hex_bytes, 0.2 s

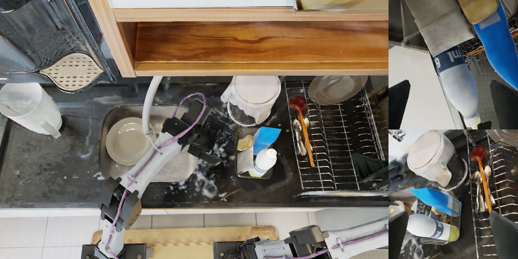R 459 748 209, -16 25 95, 85 53 1, 87. L 105 935 304, 60 80 5, 40 -36 85, 86. Camera 1291, 0 93 36, 100 0 0

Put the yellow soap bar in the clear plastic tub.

80080080080080080000F80080B7FE800800800000
